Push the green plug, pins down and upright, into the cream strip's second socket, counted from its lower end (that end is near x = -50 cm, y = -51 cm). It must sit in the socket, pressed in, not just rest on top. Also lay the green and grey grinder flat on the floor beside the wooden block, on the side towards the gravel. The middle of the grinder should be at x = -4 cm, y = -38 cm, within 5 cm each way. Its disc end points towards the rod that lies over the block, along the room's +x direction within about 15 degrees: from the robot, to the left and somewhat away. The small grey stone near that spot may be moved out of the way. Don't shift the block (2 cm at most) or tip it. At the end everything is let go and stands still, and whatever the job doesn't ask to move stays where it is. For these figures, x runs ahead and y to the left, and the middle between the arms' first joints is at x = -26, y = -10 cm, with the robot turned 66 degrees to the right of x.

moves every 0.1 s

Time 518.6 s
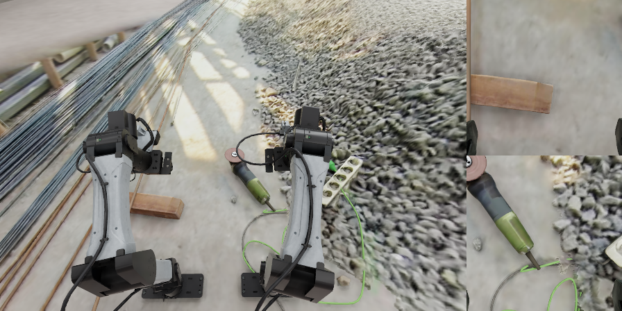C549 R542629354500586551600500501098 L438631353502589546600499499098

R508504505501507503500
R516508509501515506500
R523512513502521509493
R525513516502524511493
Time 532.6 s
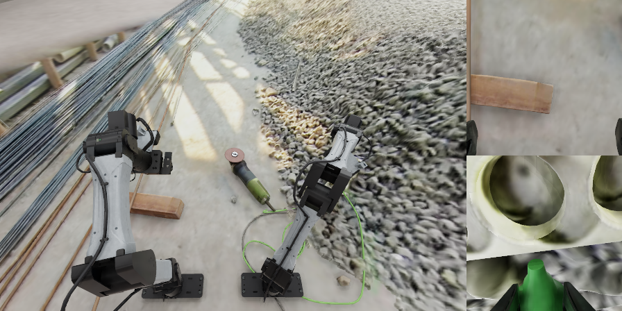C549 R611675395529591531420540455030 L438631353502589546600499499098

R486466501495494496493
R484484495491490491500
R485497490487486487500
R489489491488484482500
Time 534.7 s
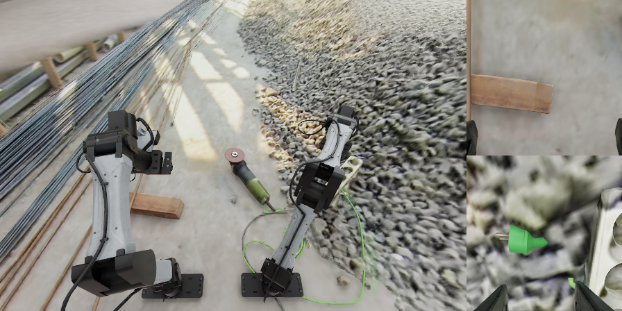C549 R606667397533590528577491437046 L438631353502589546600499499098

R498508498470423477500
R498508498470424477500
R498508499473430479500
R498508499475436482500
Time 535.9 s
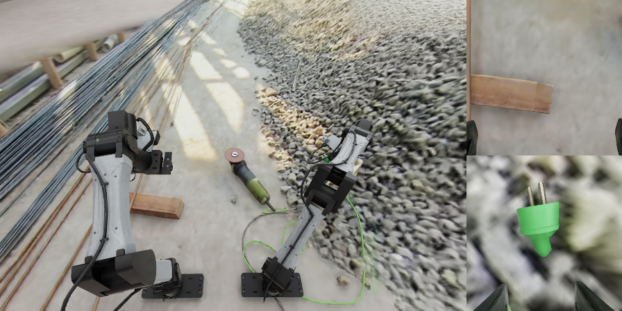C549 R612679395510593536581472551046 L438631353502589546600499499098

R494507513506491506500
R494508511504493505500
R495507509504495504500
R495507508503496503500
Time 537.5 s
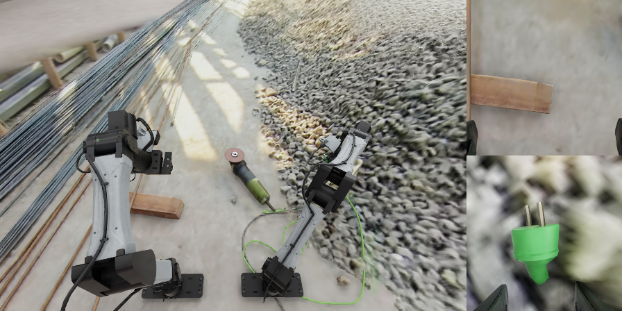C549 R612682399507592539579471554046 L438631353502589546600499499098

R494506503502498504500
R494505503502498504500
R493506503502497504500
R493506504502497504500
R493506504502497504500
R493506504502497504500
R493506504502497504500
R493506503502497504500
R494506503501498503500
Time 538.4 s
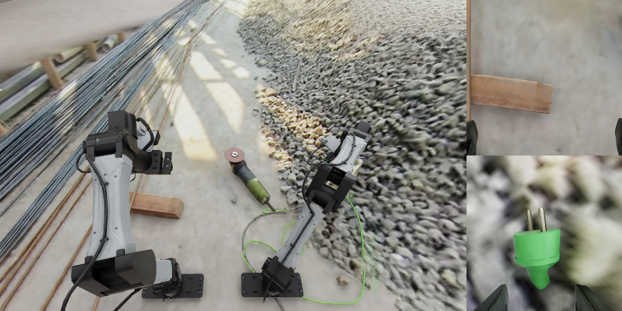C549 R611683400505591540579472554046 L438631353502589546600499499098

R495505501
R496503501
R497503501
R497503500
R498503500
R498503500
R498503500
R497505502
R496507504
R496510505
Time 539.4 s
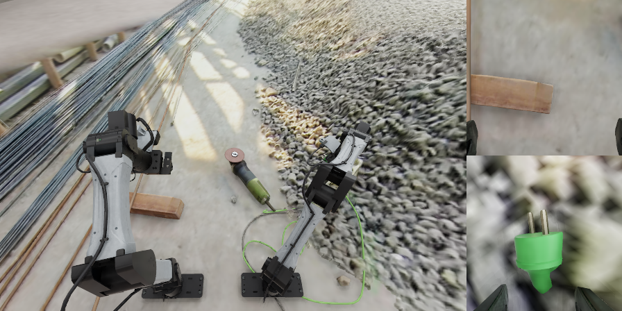C549 R611684400504591540579472555046 L438631353502589546600499499098

R496511505500501501500
R496511506
R496511506
R495513506
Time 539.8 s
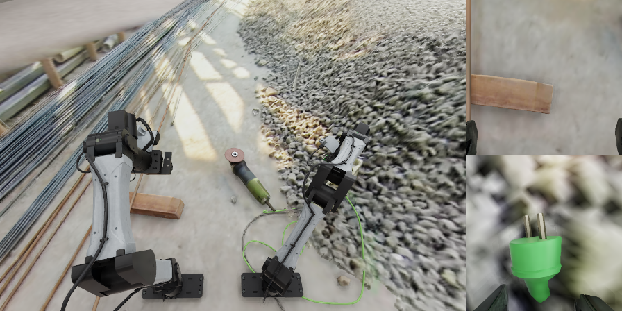C549 R612685401505591542579471554046 L438631353502589546600499499098

R495516505
R500500500500500500500
R500500500
hold
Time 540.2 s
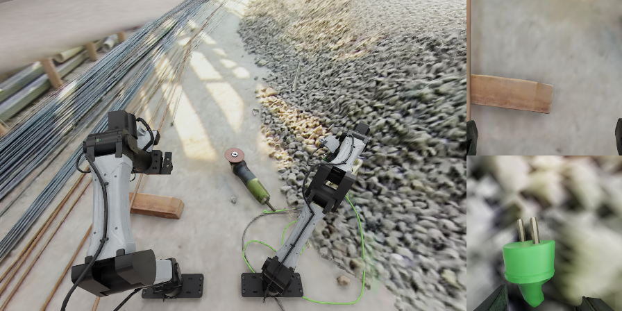C549 R612685402506590543579470553046 L438631353502589546600499499098

hold
R499501499
R499501499
R499500500500500500500
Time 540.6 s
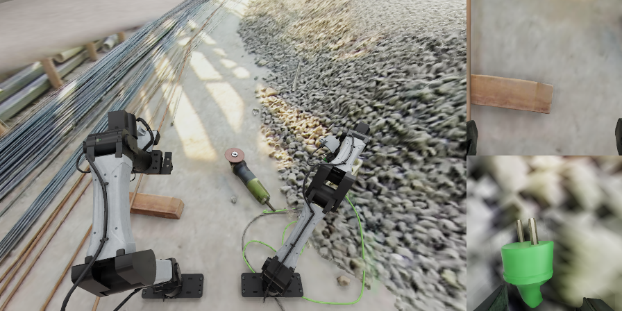C549 R612685402506590543579470553046 L438631353502589546600499499098

R499500501
R500500502500500498500
R502500503
R503500505500500497500
R505500505500500496500
R504501506500500496500
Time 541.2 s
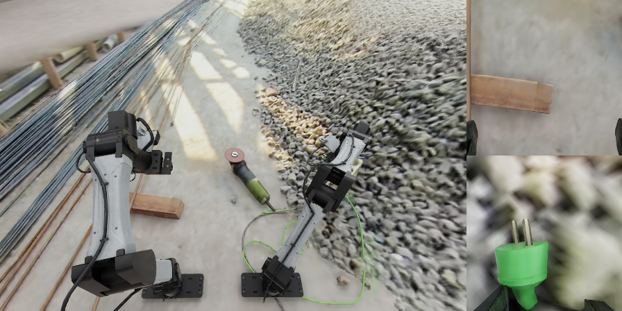C549 R613685403507590543579469553046 L438631353502589546600499499098

R504503505500500497500
R503505506500500497500
R502506506
R501506505
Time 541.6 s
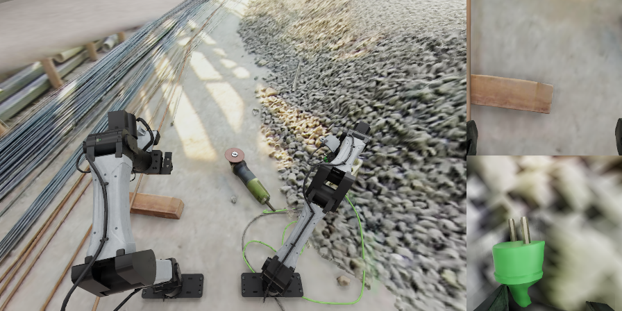C549 R614685404508590543579468553046 L438631353502589546600499499098

R500507504
R500507504
R499507503
R499507502
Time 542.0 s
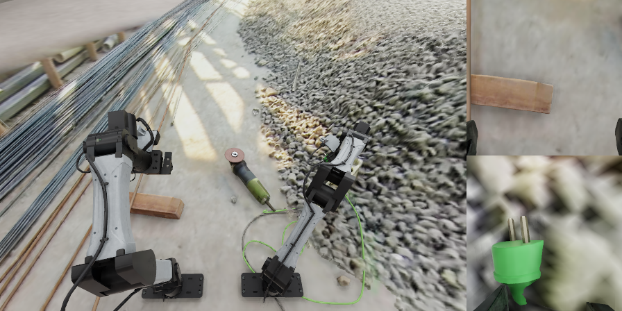C549 R614685404508589544578467553046 L438631353502589546600499499098

R499507502
R499507502
R498507501
R498507501
R498507501
R498506501
R498506501
R498506501
R498507501
R498506501
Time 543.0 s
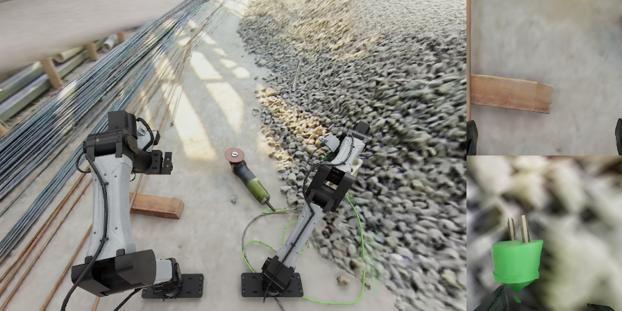C549 R615685404509589544578466553046 L438631353502589546600499499098

R498506501
R498506500
R498506499
R498505499
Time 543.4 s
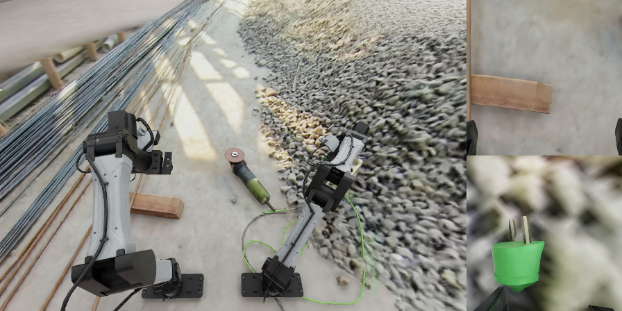C549 R615685405509589544578466553046 L438631353502589546600499499098

R498505499
R498505499
R498505498
R498505498
R497505498
R497505498
R496503496
R494501495
R493500494
R490496492497500500500
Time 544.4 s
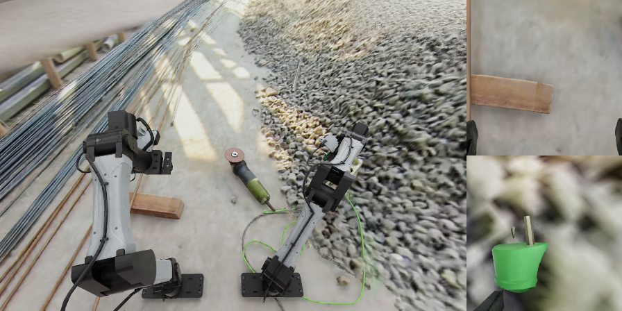C549 R615686406510588546577464552046 L438631353502589546600499499098

R488493489496500500500
R486493490496500500500
R485493492496500501500
R485495494496500501500
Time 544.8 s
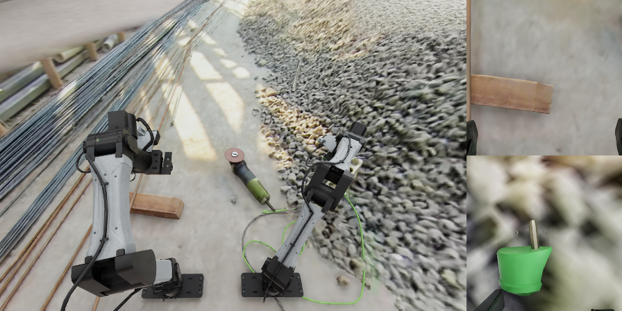C549 R614686407512588546576462553046 L438631353502589546600499499098

R486496496496501502500
R490497496496501502500
R493499496496501502500
R497501497497501502500
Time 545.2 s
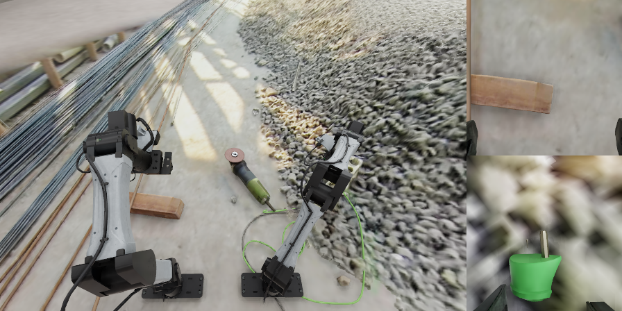C549 R612686407511589545576464554046 L438631353502589546600499499098

R500505499498501502500
R501507500
R502507501
R501506499
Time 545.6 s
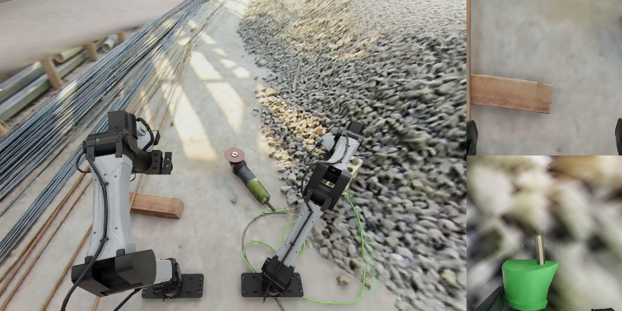C549 R613687408511589545576464554046 L438631353502589546600499499098

R500504498
R498503496498502501500
R498503496498502501500
R498503496498502501500
R498503495497501502500
R498503495497501502500
R498503496
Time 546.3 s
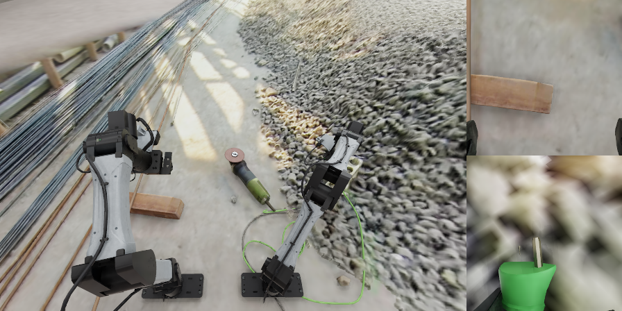C549 R613687408511589545576464554046 L438631353502589546600499499098

R498503496
R498502496
R498503496
R498503496
R498502496
R498502496
R498503496
R499502496
R498503496
R498503496
R498502496
R498503496
R498502496
R498502496
R498503496
R498503496
R498503496
R498503496
R498504496
R498504496498501501493
R498505496498501501493
R499505497498501501492
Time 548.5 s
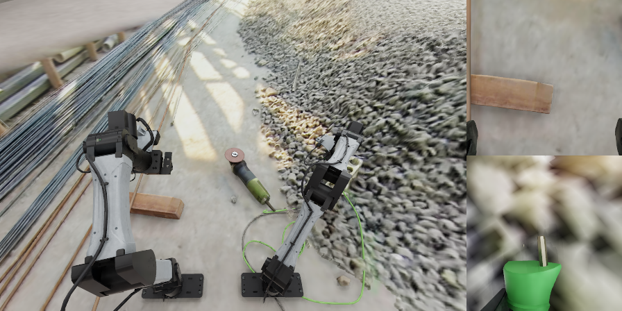C549 R613688408510589544577465554038 L438631353502589546600499499098

R499504498
R500503499
R500503499
R500503499
R500503499
R500503499
R500503499
R500503499
R500503499
R500503499
R500503499
R500503499
R500503499
R500502499
R500503499
R500502499
R500502499
R500502499
R500502499
R500502499
R500502499
R500502499
R500502499
R500502499
R500502499
R500502499
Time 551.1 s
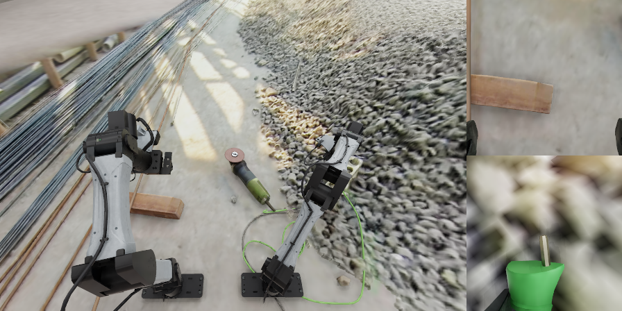C549 R613688408510590543577465553036 L438631353502589546600499499098

R500502499500500500488
R500502499500500500488
R500502499500500500489
R499503499499500500490
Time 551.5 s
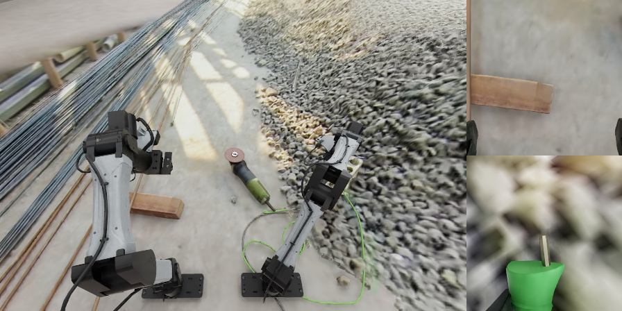C549 R613688408510590543577465553034 L438631353502589546600499499098

R499503498499500500490
R499503498
R499502499
R499502499
R499502499
R499502499
R499502500
R499502500
R499502499
R500502499
R499502499
R499496500
R499489500501500500490
R498479502503500498490
R497470504505500497490
R497470504505500497490
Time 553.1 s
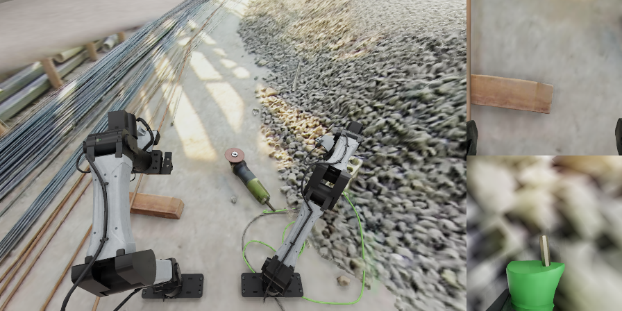C549 R613688408511590542577466553034 L438631353502589546600499499098

R498471504505500497490
R498471504505499497490
R498471504505499497490
R498471504505499497490
R498471504505499497490
R498471504505499497490
R498471504505499497490
R498471504505499497490
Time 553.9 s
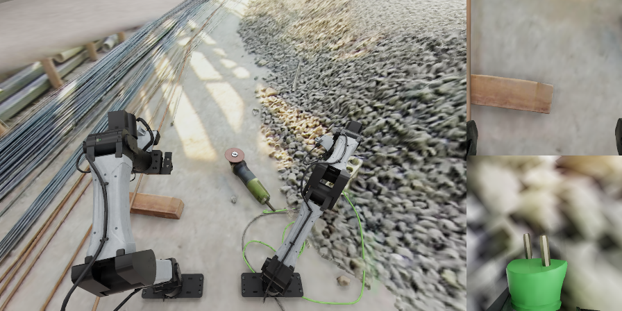C549 R612687407511590542577466553034 L438631353502589546600499499098

R500474504506499497490
R502480504505500497490
R503489504504500498490
R504494505503500499490
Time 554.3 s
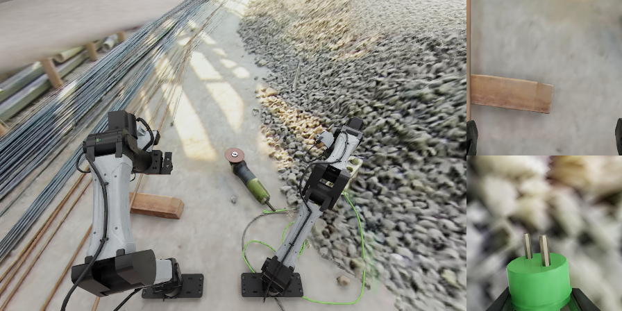C549 R611682407512589544577464553034 L438631353502589546600499499098

R503496505503500499490
R504495505503500499490
R504495505503500499490
R504495505503500499490
R504495505503500499490
R504495506503500499490
R504495506503500499490
R504496505503500499490
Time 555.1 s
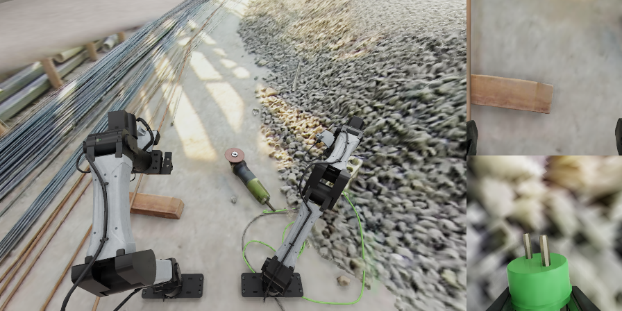C549 R611681407512589544577463553034 L438631353502589546600499499098

R503499504
R503500504
R503500503
R502501504
R499483508
R496466511
R491455512505500498490
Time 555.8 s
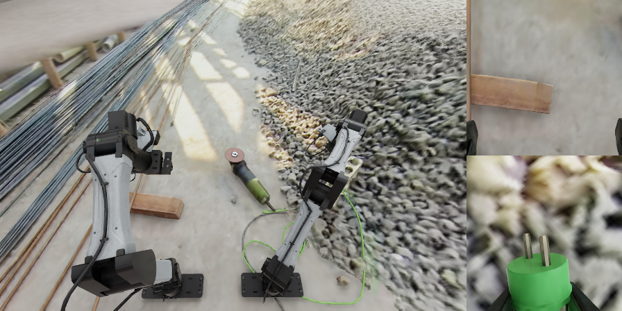C549 R612669411516585551574456550034 L438631353502589546600499499098

R488481503
R488514493493501505490
R495524493493501505490
R502519497496501503490
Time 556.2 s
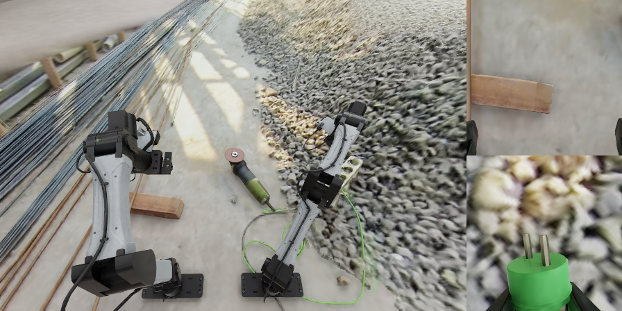C549 R608664411516585550575456550034 L438631353502589546600499499098

R503517500497501502490
R504516501
R504516501
R505516502
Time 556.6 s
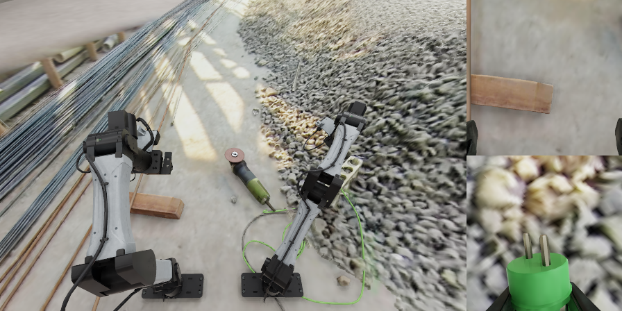C549 R608664410515586549575458551034 L438631353502589546600499499098

R505515502
R505515503
R505515502
R505515503
R505515503
R505515503
R505515503
R505515503
R505514503
R505511502
R504505502
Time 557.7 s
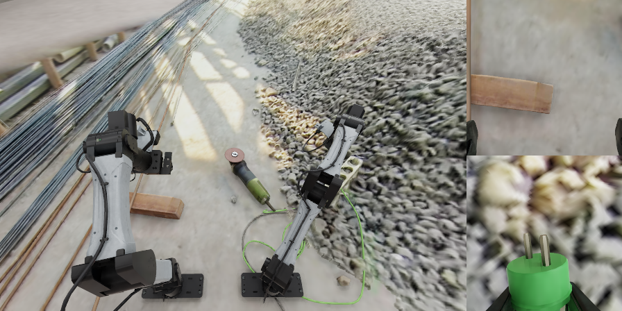C549 R608669410513587547576460552034 L438631353502589546600499499098

R503498502
R502495502
R503495502
R503495502
R502495502
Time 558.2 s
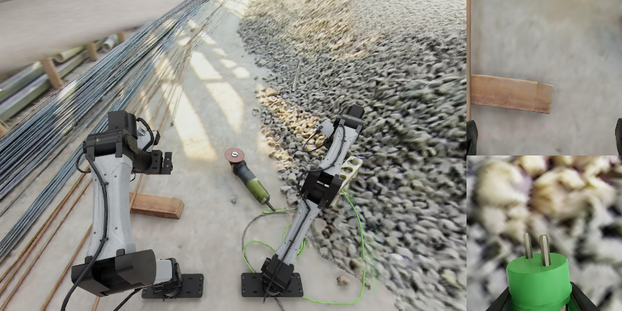C549 R608669411514587547576460552034 L438631353502589546600499499098

R502496501
R502496501
R498492494496500493490
R494489487490499487490
R491486479485498483490
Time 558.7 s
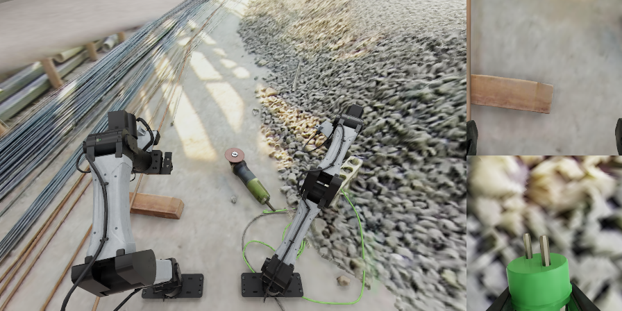C549 R609670409519588542574459553034 L438631353502589546600499499098

R485482474481497480490
R484473470481496478490
R490463470484496475490
R496462469486496474490
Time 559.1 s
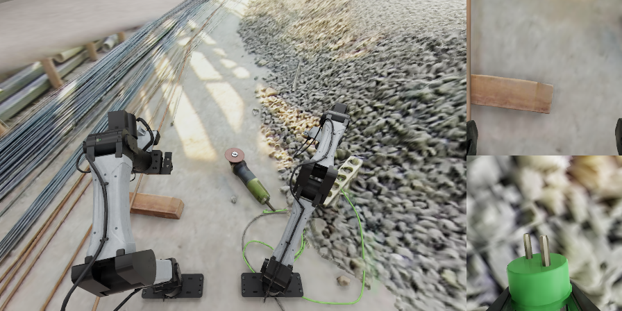C549 R603671403529592525567461564034 L438631353502589546600499499098

R500469465484497474490
R501474462483497475490
R501476462483497475490
R501477461483497475490
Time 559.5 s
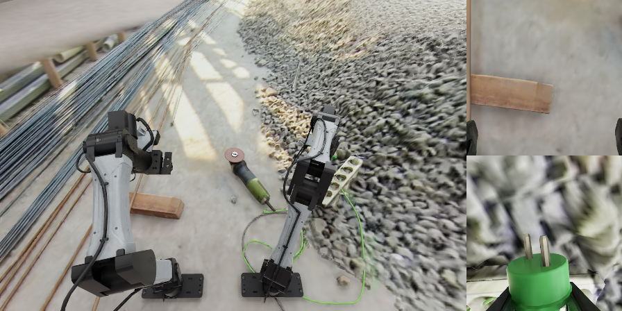C549 R601668391549587507555463575034 L438631353502589546600499499098

R501475461483497474490
R502474462483497474490
R502474461482497474490
R502475460482497474490
